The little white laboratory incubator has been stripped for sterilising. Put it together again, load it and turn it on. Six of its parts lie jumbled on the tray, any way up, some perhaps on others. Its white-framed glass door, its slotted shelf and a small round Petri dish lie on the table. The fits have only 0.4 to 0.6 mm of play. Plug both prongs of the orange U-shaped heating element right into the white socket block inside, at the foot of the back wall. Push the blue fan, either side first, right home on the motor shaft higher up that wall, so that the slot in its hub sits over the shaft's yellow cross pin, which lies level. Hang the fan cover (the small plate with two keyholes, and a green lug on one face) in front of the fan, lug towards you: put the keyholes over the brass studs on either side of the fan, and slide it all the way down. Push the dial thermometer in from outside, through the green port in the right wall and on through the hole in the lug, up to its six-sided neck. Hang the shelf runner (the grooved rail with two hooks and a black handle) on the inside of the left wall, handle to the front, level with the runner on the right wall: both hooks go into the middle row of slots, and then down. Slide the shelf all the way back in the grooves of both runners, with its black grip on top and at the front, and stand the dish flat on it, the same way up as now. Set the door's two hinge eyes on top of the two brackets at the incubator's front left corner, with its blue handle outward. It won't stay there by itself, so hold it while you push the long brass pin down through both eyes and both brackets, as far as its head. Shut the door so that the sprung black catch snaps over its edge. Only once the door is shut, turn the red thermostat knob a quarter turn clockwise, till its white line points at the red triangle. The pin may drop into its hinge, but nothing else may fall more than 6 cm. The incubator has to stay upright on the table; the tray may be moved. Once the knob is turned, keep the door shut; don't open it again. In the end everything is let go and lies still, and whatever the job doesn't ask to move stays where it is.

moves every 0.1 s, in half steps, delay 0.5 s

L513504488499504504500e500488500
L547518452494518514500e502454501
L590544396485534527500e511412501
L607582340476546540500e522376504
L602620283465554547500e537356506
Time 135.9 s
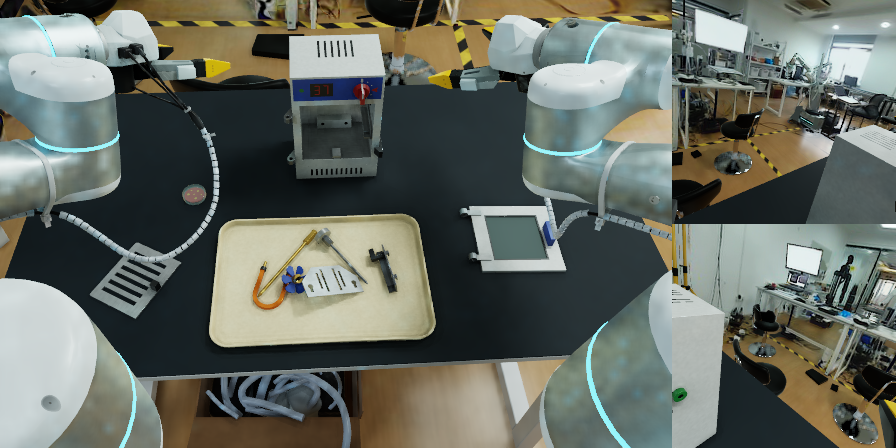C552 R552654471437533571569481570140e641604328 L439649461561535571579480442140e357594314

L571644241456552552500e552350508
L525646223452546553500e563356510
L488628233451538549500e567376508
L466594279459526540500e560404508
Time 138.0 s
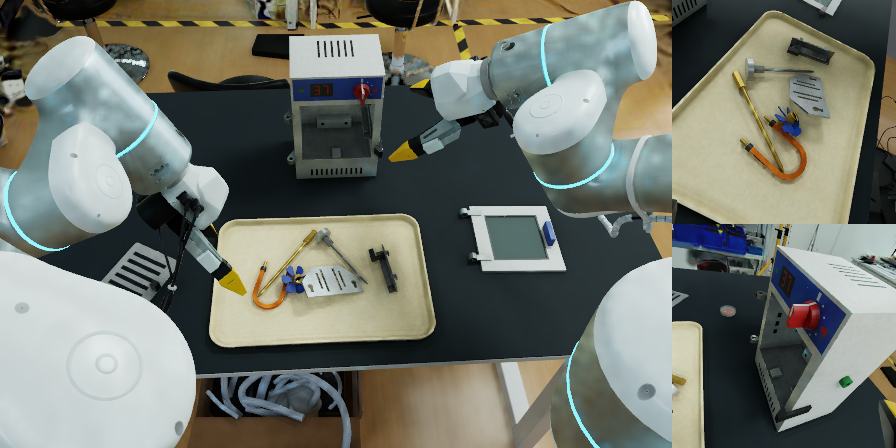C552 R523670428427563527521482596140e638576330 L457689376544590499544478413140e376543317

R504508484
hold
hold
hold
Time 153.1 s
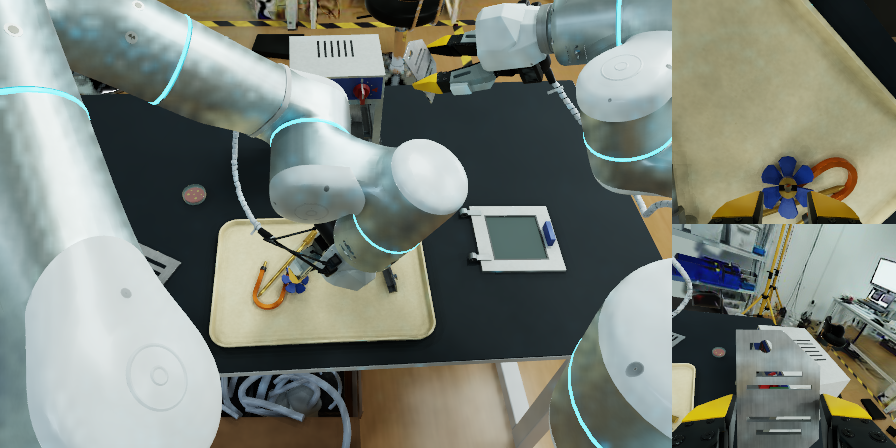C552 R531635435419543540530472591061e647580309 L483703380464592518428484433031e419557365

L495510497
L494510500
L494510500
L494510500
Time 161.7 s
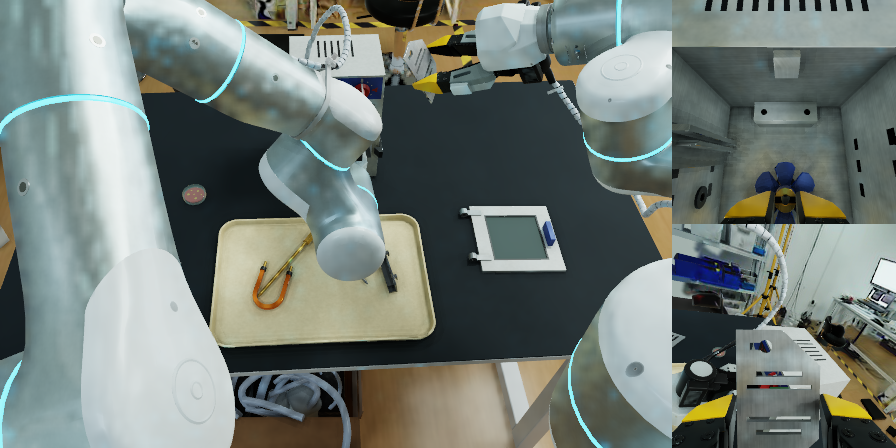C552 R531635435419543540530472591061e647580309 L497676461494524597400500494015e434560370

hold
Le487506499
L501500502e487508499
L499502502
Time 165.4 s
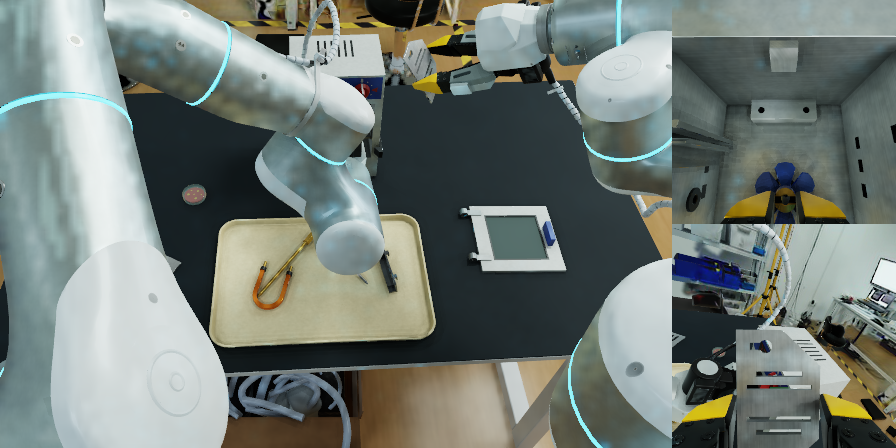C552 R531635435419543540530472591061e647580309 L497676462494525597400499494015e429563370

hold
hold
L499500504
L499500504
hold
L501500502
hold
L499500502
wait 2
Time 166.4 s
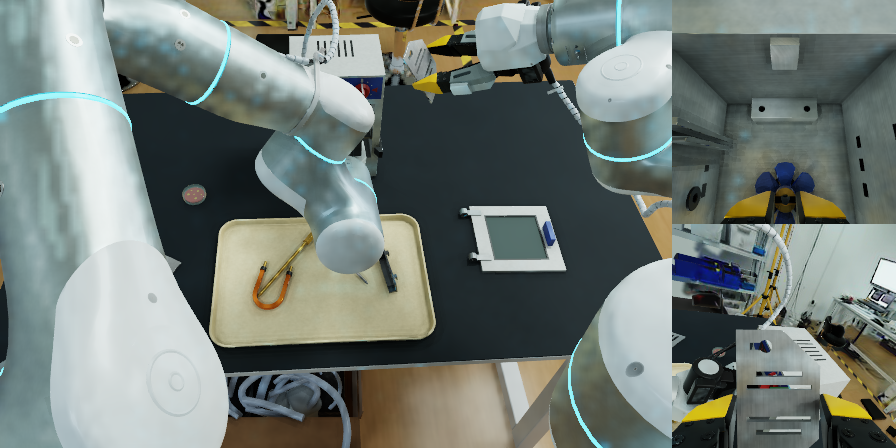C552 R531635435419543540530472591061e647580309 L497676463494525597400500494015e429563370

hold
hold
L501500502
L501500502
L499500504
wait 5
L501500502
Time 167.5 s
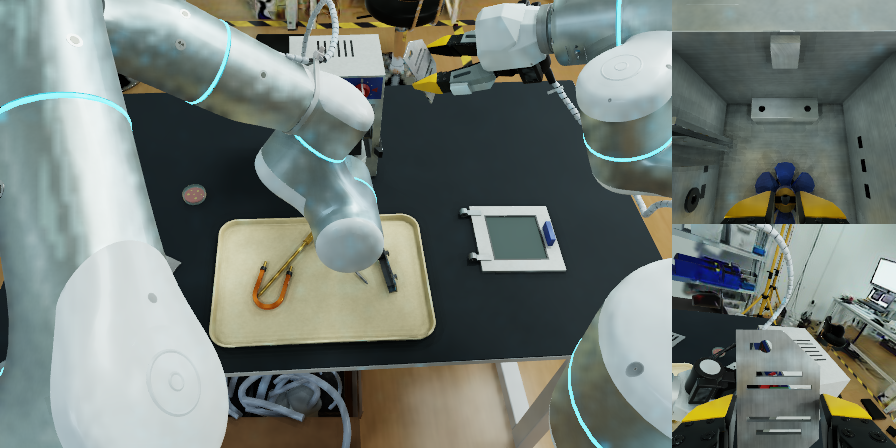C552 R531635435419543540530472591061e647580309 L497676463494525597400500494015e429563370

L500500506
L500500508
L498502509
L499502504
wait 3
L501502502
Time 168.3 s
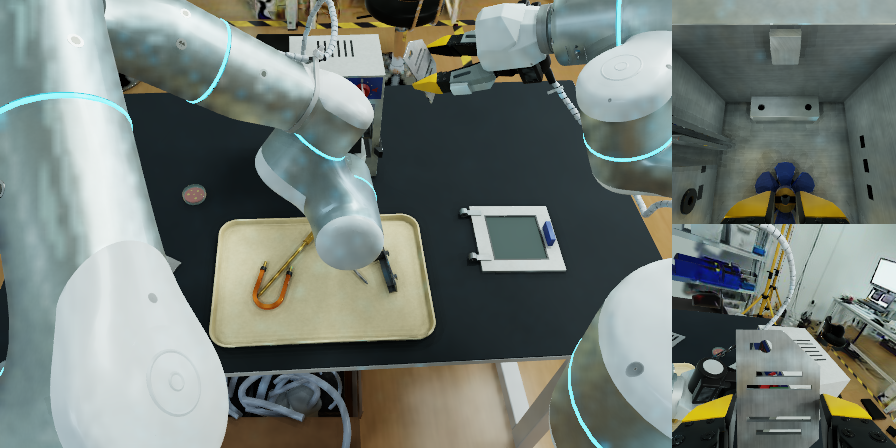C552 R531635435419543540530472591061e647580309 L497676464494525597400500494015e429563370

L499502504
L500500506
L500500506
L500500506
L500500506
L500500506
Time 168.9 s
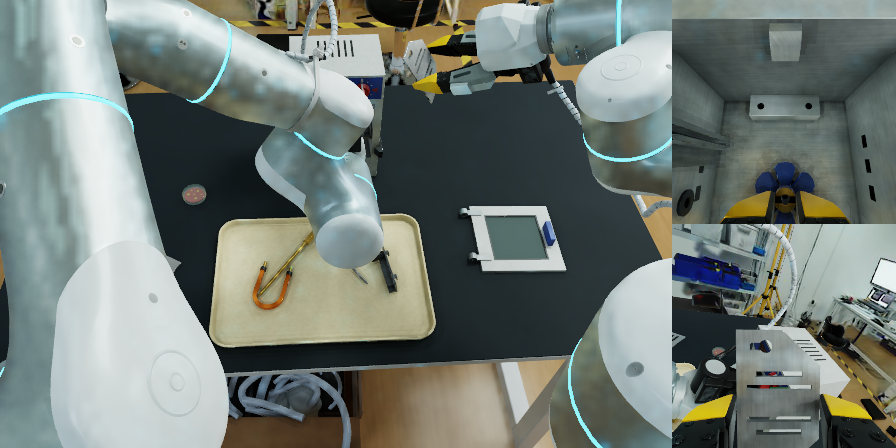C552 R531635435419543540530472591061e647580309 L497676465494525597400500494015e429563370

L500500506
L499500504
L499500504
L499498502
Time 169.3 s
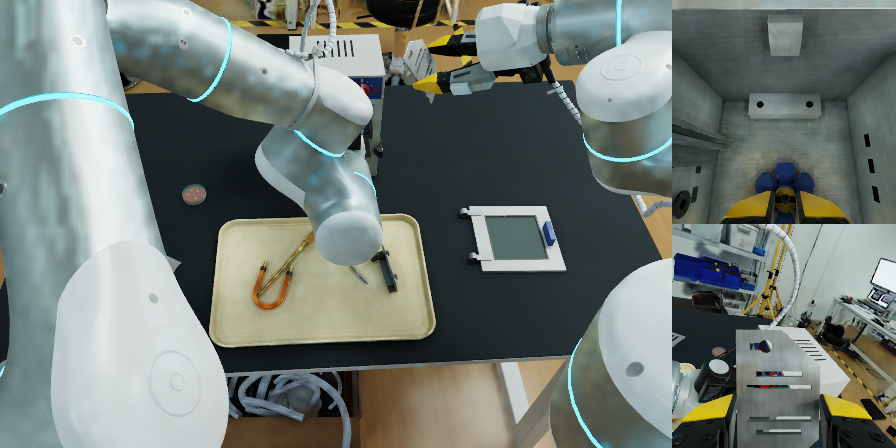C552 R531635435419543540530472591061e647580309 L496676466494525597400500494015e429563370

L497498503
L497498503
L497496503
L497496503
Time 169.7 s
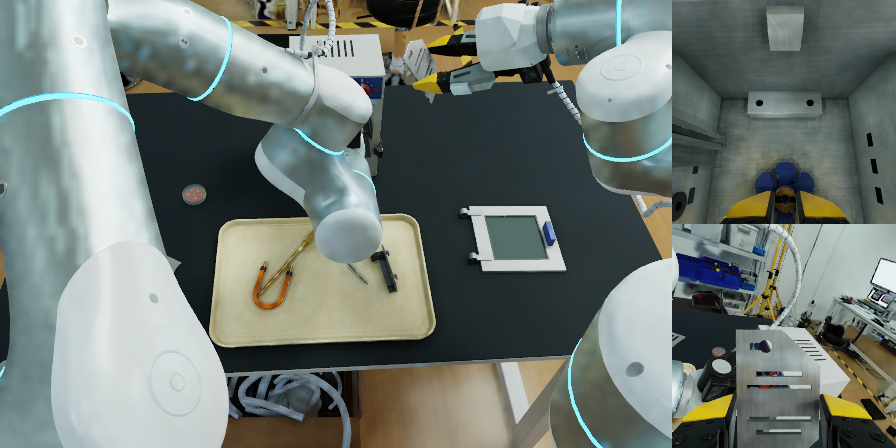C552 R531635435419543540530472591061e647580309 L496676467494525597400500494015e430563370

L497496503
L497496503
L497496503
L497496503
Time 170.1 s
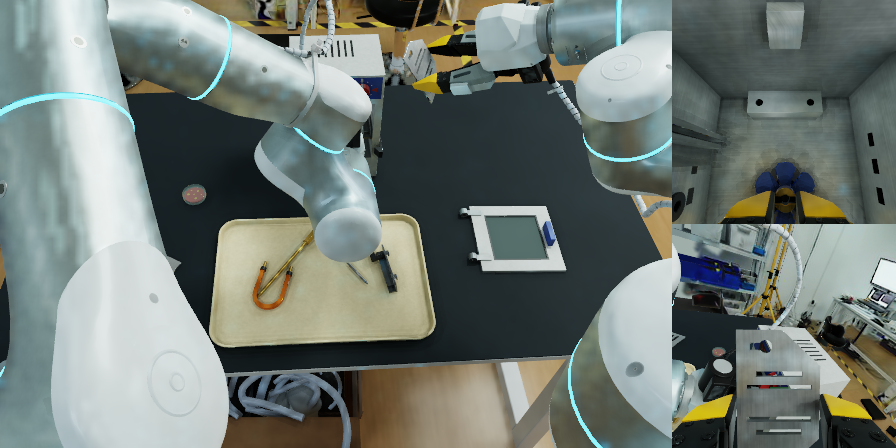C552 R531635435419543540530472591061e647580309 L496676468494525597400500494015e430563370

L497496503
L499498502
L499498502
L497496503
L497496503
L499498502
L499498502
L499498502
L498498501
L499500498
L499500498500500500522
L500500500500500500522
L501500498500500500517
L503504497
L503504497
L505504496
L503504497
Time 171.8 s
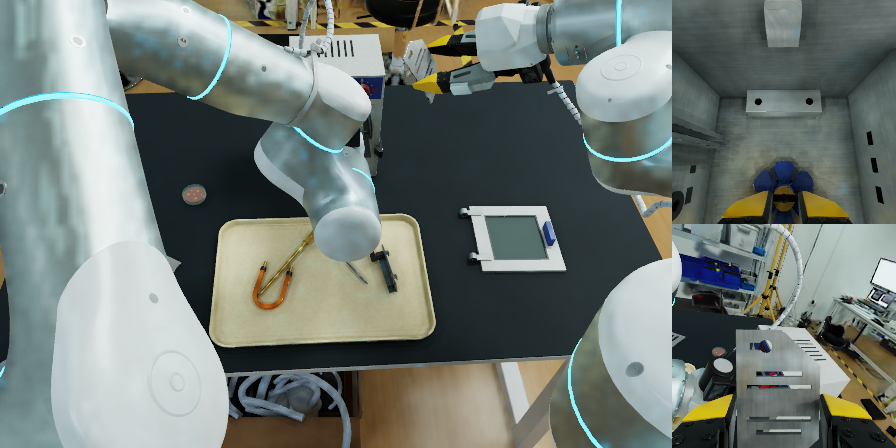C552 R531635435419543540530472591061e647580309 L496675468494525597400500494026e429563370

L503504497
L503502497
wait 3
L503502482e498498499
L509506442e498498499
L515508396e496498499
L520508364500504500500e495498497
L517502367e496498499
L514500401500504500500e498498499
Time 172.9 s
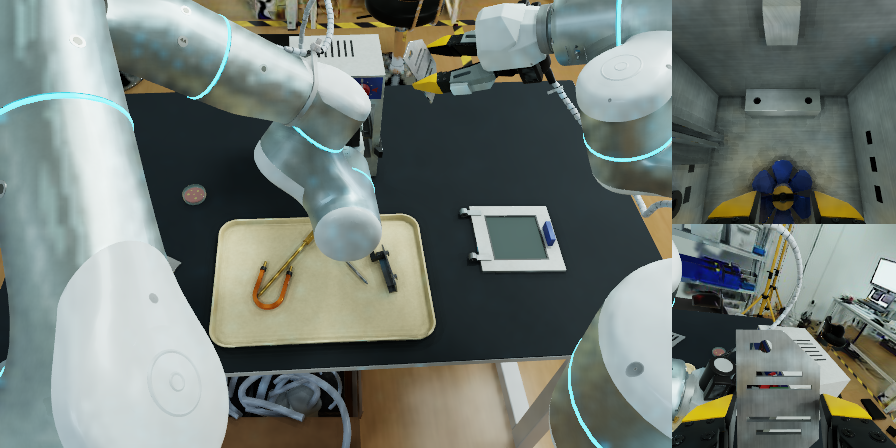C552 R531635435419543540530472591061e647580309 L496676468494525597400499494035e429563370

L508496454e498500499
L507498488
hold
hold
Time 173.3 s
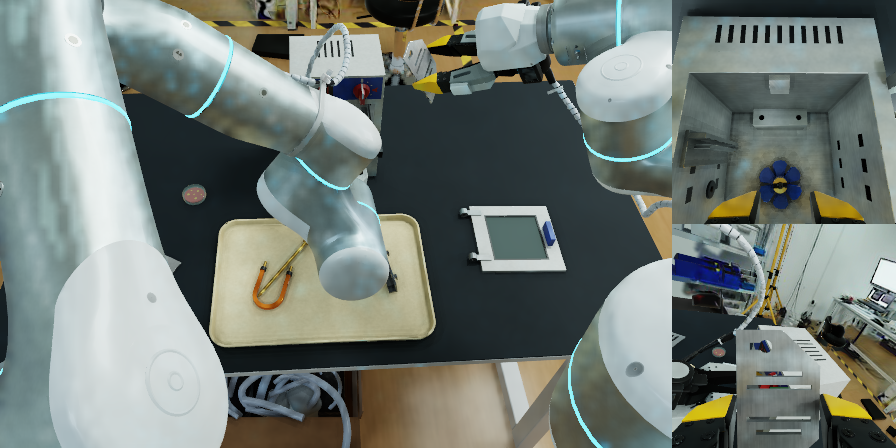C552 R531635435419543540530472591061e647580309 L497676450493523597400499493035e429563370

hold
hold
hold
hold
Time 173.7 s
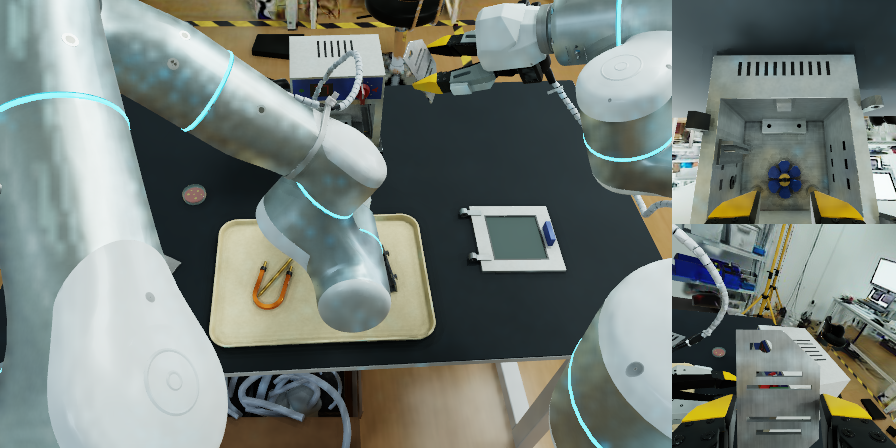C552 R531635435419543540530472591061e647580309 L498676440494523597400499494035e429563370

L496500499498500501500e495496497
L486504496494498500500e490492494
L473510491487494499500e481486491
L459514487484490500500e473480485
L449516481479486498500e463476479
L441520473472484495500e453470474
L438518463469482492500e445468466
L434514456468480488500e437466459
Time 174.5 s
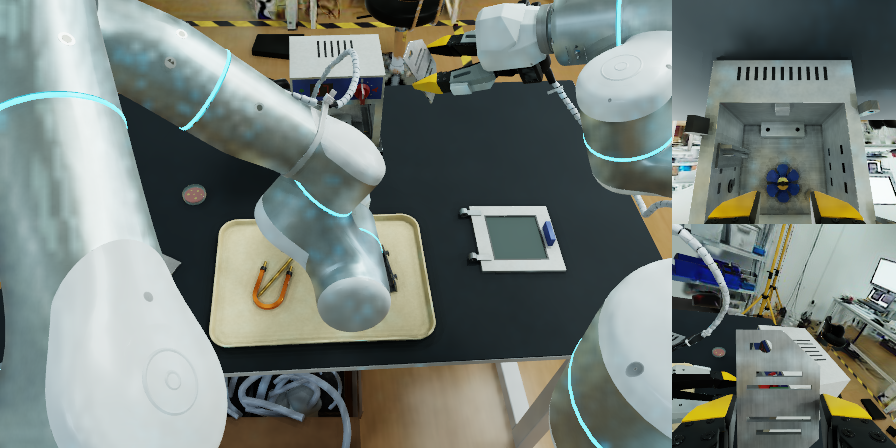C552 R531635435419543540530472591061e647580309 L497677439493526596400499493035e427562369

L441514446464478483500e429468453
L449510435461476478500e423470447
L462502432461474471500e419472439
L474490430461474465500e415476434
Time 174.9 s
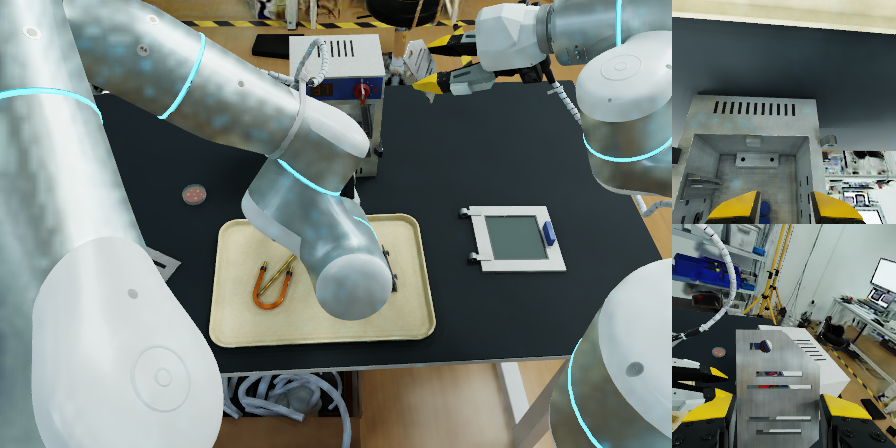C552 R531635435419543540530472591061e647580309 L488683433486544589401500484035e420558366

L491478432462472459500e412482429
L502462439464470454500e410488423
L514448453467468449500e412496421
L518434466472466443500e414502416
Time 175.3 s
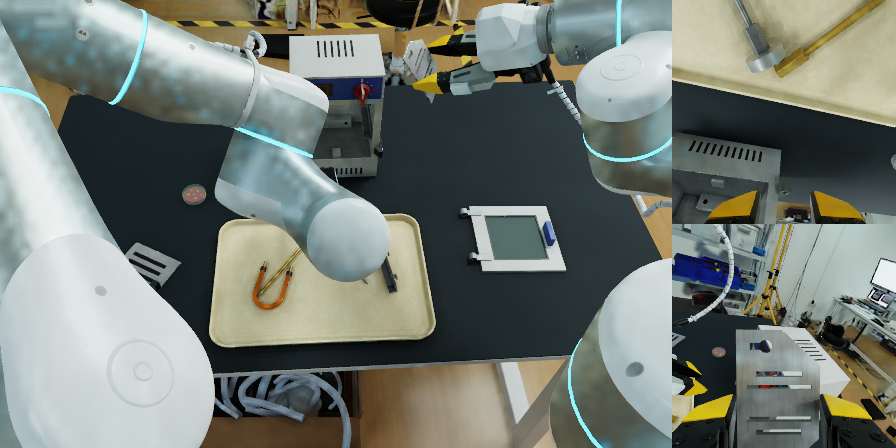C552 R531635435419543540530472591061e647580309 L481688419482570570405507469035e407554357

L519420484476466442500e418508415
L513410501478464442500e422514414
L505400519482462443500e428520414
L493398533486462444500e433524417
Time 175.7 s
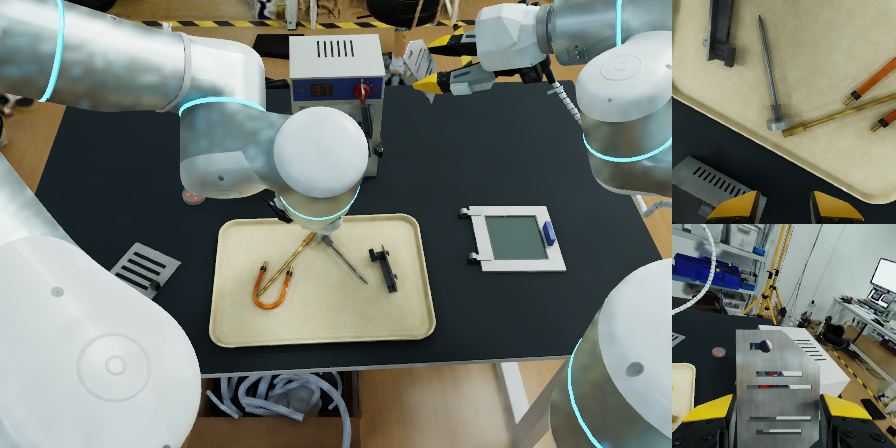C552 R531635435419543540530472591061e647580309 L485683404498590544417523449035e392552345

L479400543491464446500e440526419
L463408548492464450500e448526423
L453418548494464456500e455526429
L447428548496468462500e464526437
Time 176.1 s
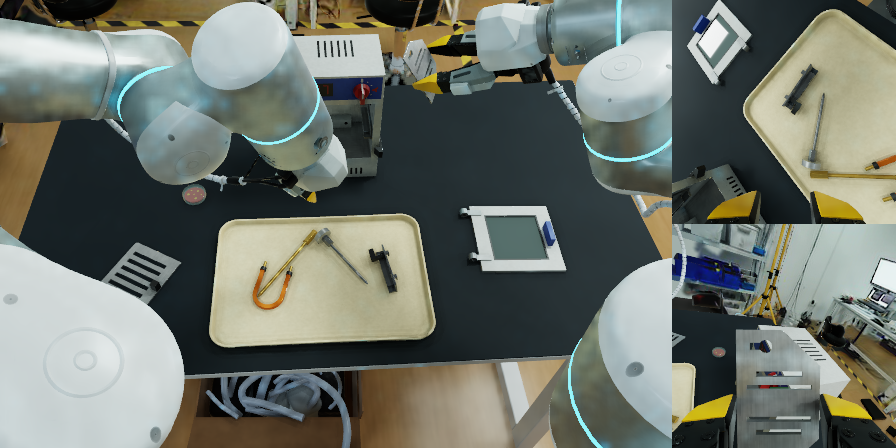C552 R531635435419543540530472591061e647580309 L492669400525592530441539429035e378553332

L445440542495472466500e470524446
L448456535497476474500e477520454
L457470526499482482500e485514467
L475482515499490490500e490508480
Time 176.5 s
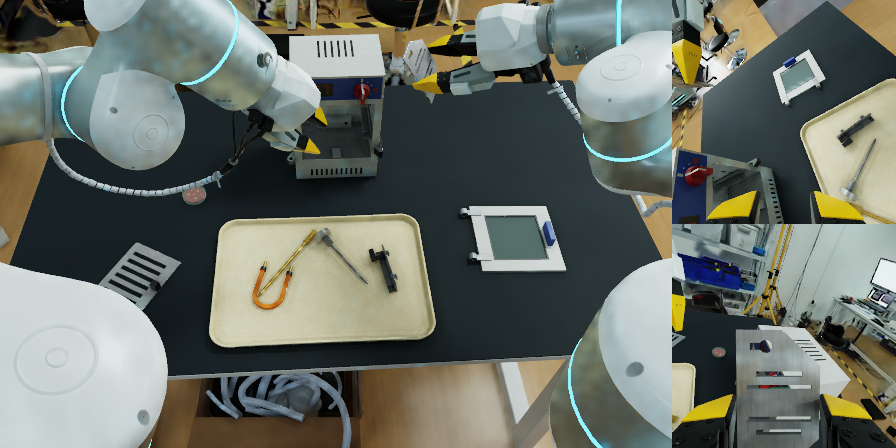C552 R531635435419543540530472591061e647580309 L492648407551579532478549416035e367559318

L487494506499496496500e495504489
L494496502
hold
hold
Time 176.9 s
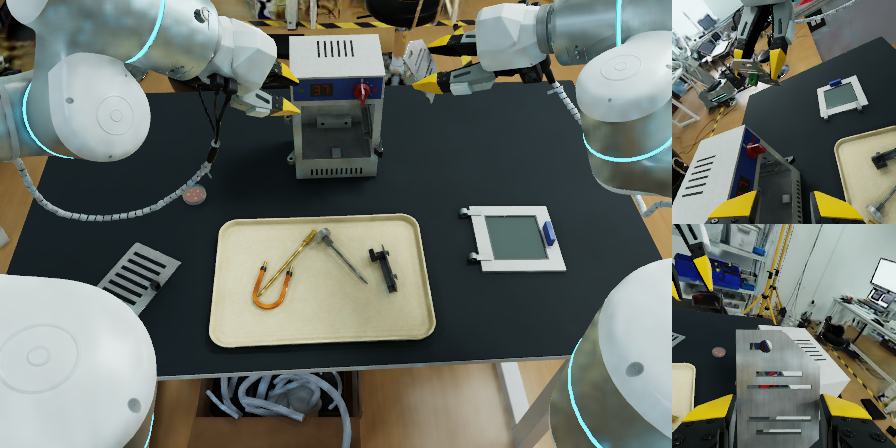C552 R531635435419543540530472591061e647580309 L482635417562566542508548413035e361564308

hold
R495508495492498502490e499498504
R478536481477496506490e495494518
R458570462456494512490e487490537
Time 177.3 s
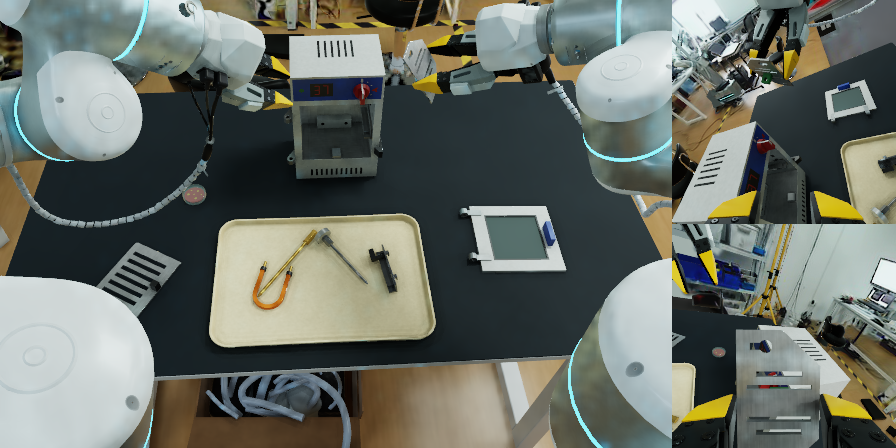C552 R531635435419543540530472591061e647580309 L480634418563564543512547413035e360565306

R439598436434492516490e480488555
R431608415416492519490e471484568
R430602399405490518490e464482579
R434588390397490516490e455482585
R441566392392492515490e448482589
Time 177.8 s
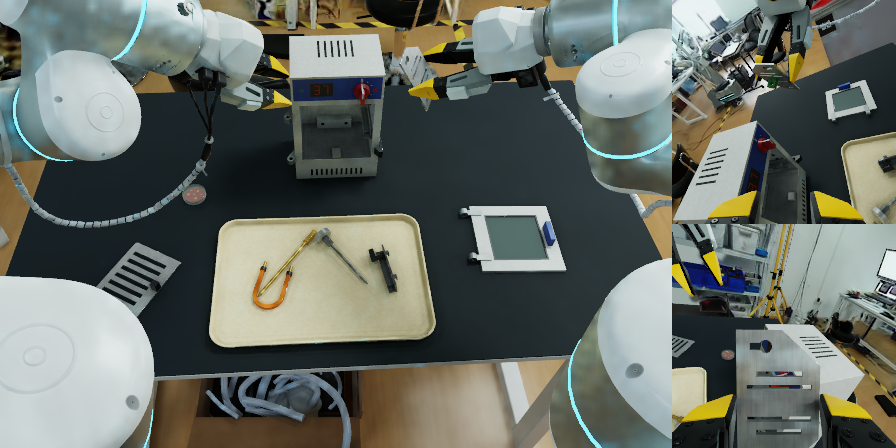C552 R529637433418544536530479593061e647580310 L480634418563564544513547413035e360565306

R452542401392494513490e442484589
R465518418397494510490e439486586
R476500442404494506490e437488580
R484488465412494506490e437490573
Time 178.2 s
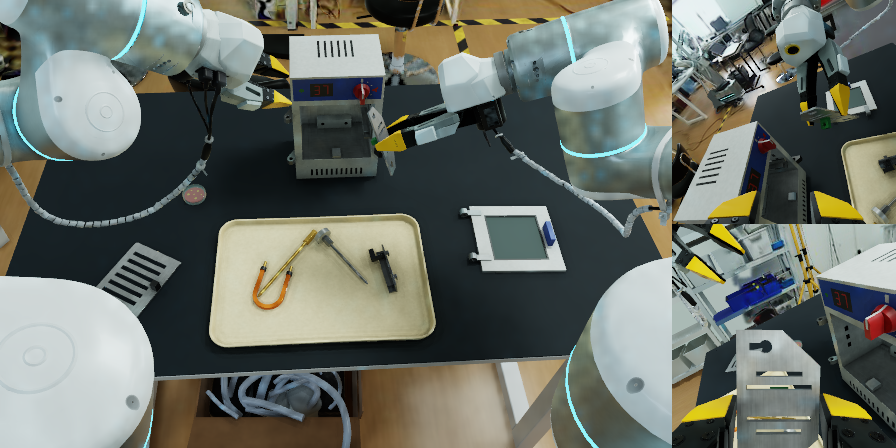C552 R514658412409541500522548585061e641576324 L480634418563564544513547413035e360565306

R491484484424496504490e441494564
R497486497440496502490e450496551
R499488502459496501490e461498538
R499494504475498501490e475498523
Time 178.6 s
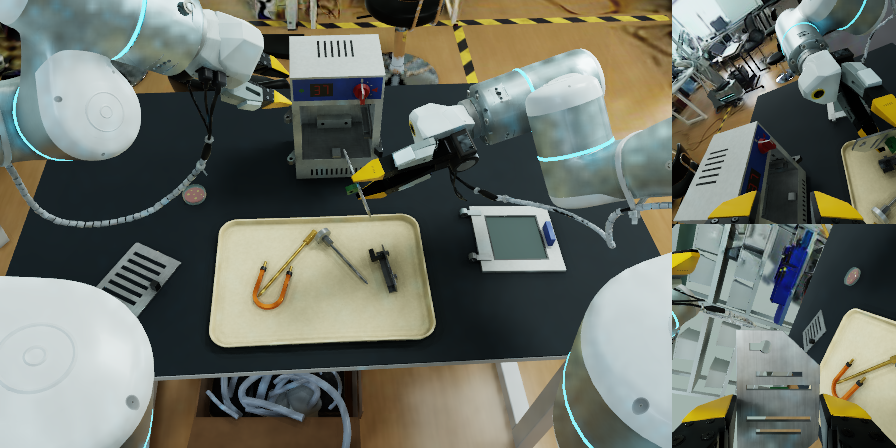C552 R505662393406519471511596526060e630573341 L480634418563564544513547413035e360565306

R499500502490498501490e489500511
hold
hold
hold
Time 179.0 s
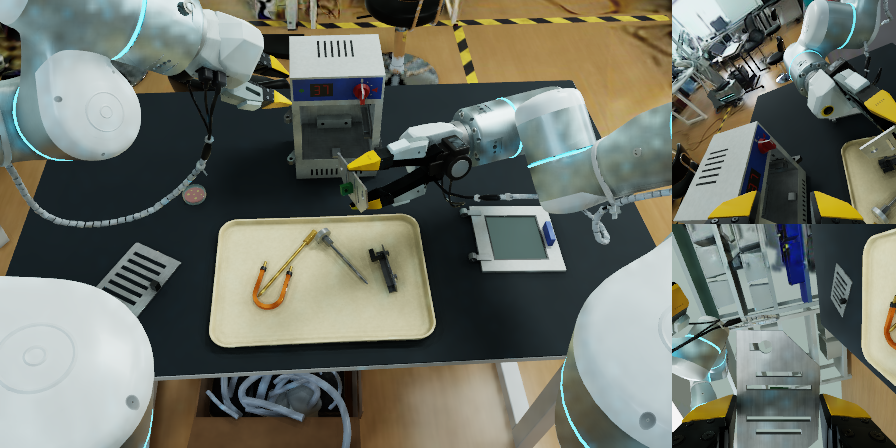C552 R503657390407499465507598479060e621572351 L480634418563564544513547413035e360565306

hold
L497504497499498496500e495510495
L490514486492496486500e481536478
L479528470483492469500e467574455
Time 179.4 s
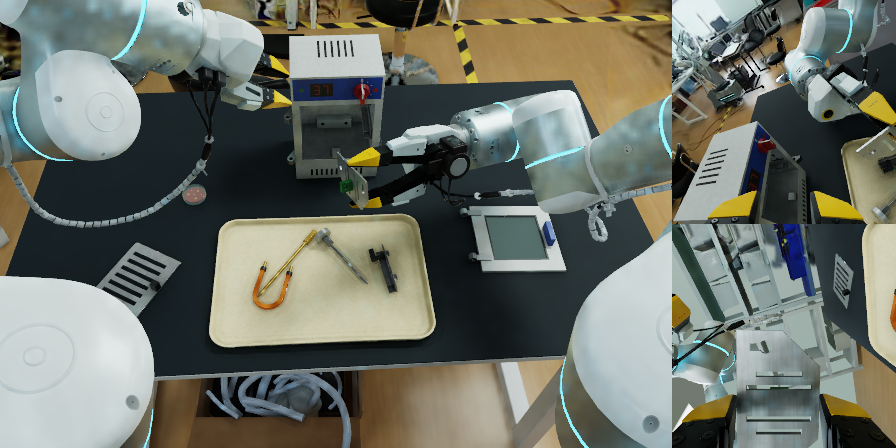C552 R503656390407495464507595469060e617572355 L480634418563564544513547413035e360565306

L473548454475488455500e458610433
L477566438468486445500e460638416
L493580423462486438500e471660404
L515584411460486432500e487670400
L538580404460488430500e506670401
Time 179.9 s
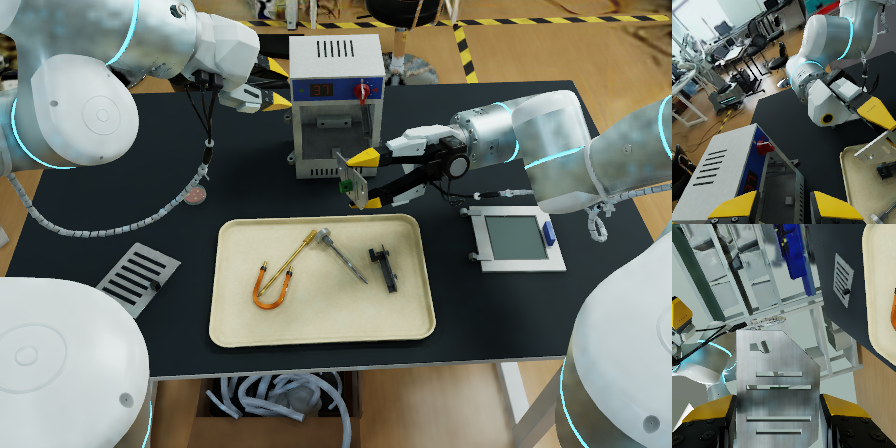C552 R503656390407495463507595469060e617572355 L479634417567561542517543411035e358571303

L556572402461490434500e522658407
L565556411466492443500e531634419
L561538427473494456500e532602437
L542522451484498471500e524562460
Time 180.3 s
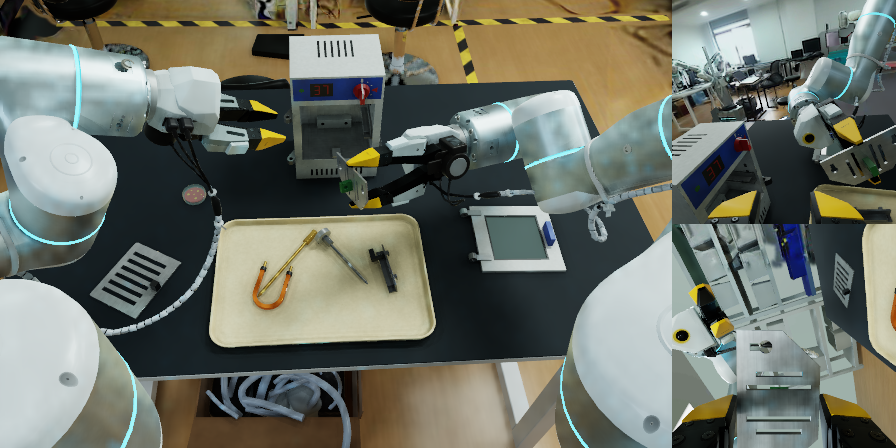C552 R503656390407495463507595469060e617572355 L477645406584539538535514408035e352597289

L518510476492500488500e511524480
L502504493
hold
hold
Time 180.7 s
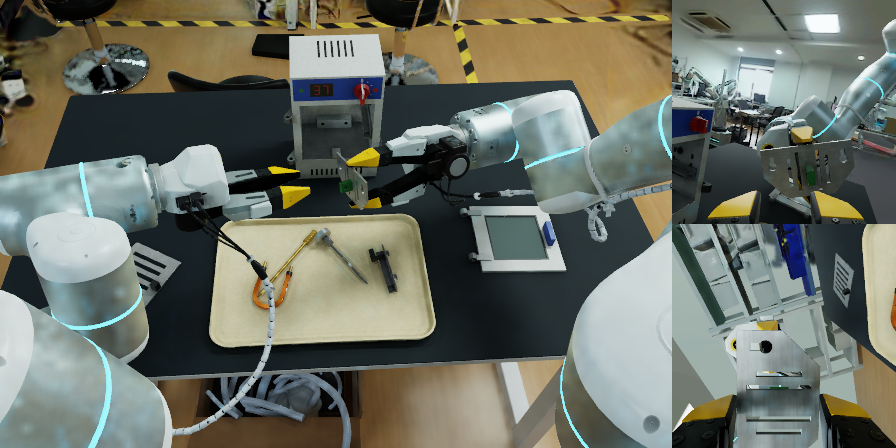C552 R503656390407495463507595469060e617572355 L486655392592513537539480410035e355624274

hold
L511498503498498501487
L519494507498498501487
L526490505500500500493
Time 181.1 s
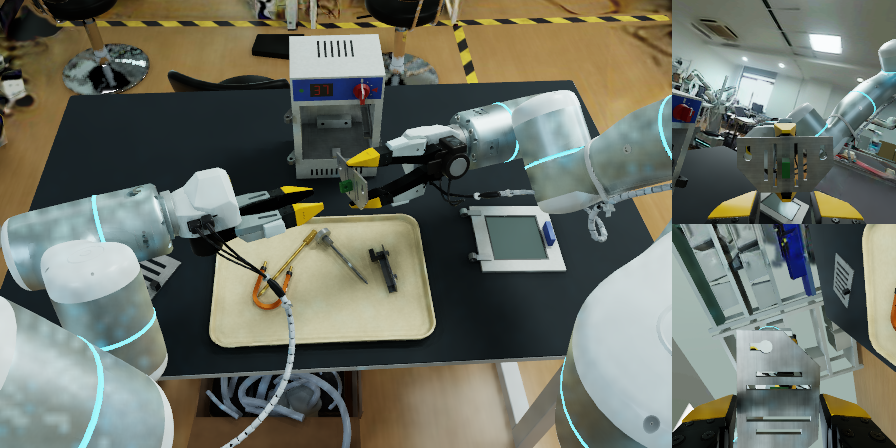C552 R503656390407495463507595469060e617572355 L491658386593504538537469412035e357631269

L524492506
L524494506
L522494506
L521496507
L516498506
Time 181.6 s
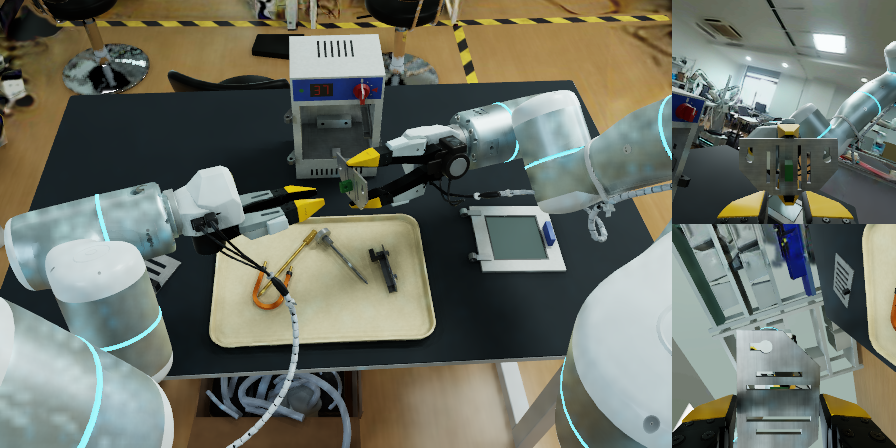C552 R503656390407495463507595469060e617572355 L492658387592505539539469413023e358632271

L514500506
L514502506
L514502504
L512502505
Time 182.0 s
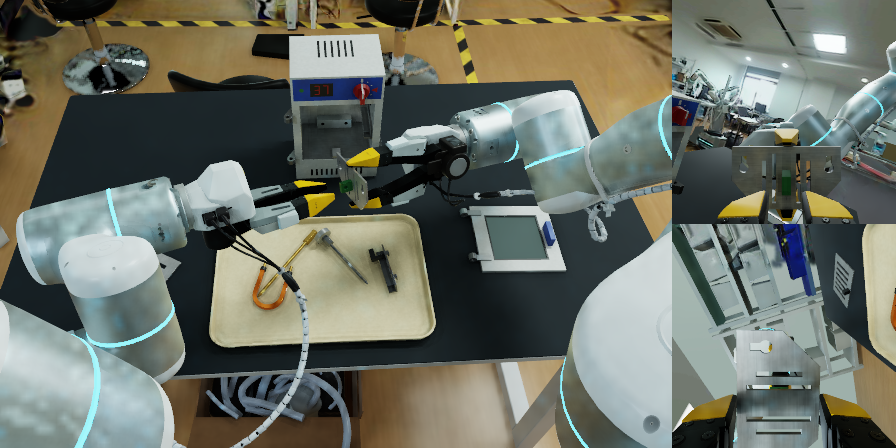C552 R503656390407495463507595469060e617572355 L495656388592505539539469413023e358634276

L510504506499498502500
L507504504
L510500499e506512507
L511498501e507514504
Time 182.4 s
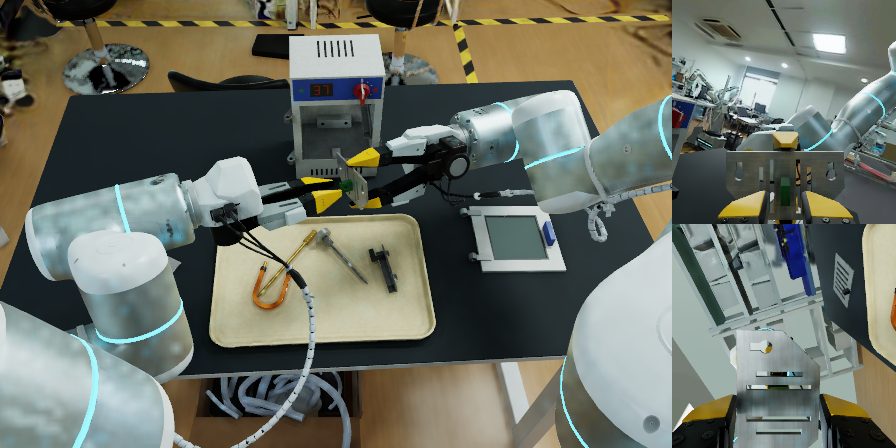C552 R503656390407495463507595469060e617572355 L498656389592504539538469413023e359636280

L508506506
L506508507
L507504504
L507502504
